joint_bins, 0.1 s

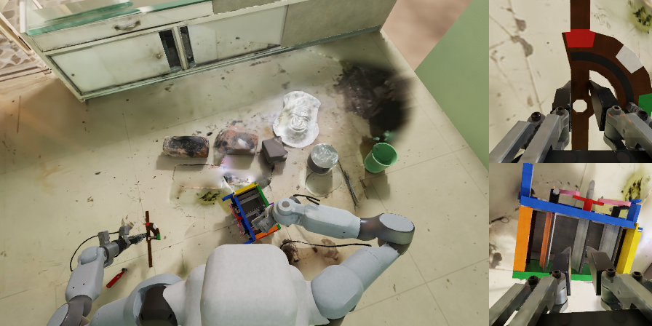R joints -4 38 -61 123 -17 -30 -56, 324 -72 269, 16 26 -95, 74 61 29, 19. L joints 92 -31 -25 -64 -66 24 43, 275 491 94, 46 -45 -76, 5 -85 53, 20. Camera 46 15 1509, 41 -2 -91, 0 -100 2

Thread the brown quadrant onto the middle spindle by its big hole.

128 128 128 128 128 128 128 49 127 125 129 126 127 127 131 13
